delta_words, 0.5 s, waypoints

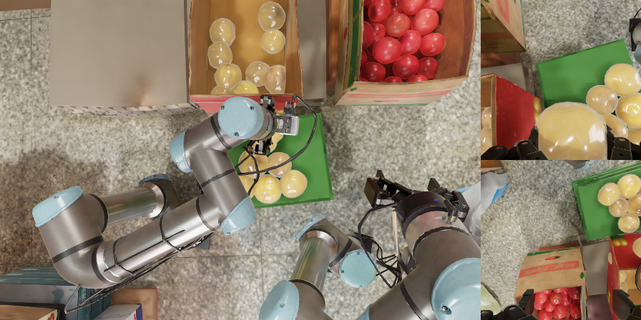R 235 691 12, 8 89 45, -99 1 16, 87. L -6 957 149, 17 98 8, -12 10 -99, 67. Camera 1205, -9 99 7, 100 9 0

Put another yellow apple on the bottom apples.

R open 1 L left 5 down 109 near 55 tipnear 4 cw 13 tipleft 11 close 40
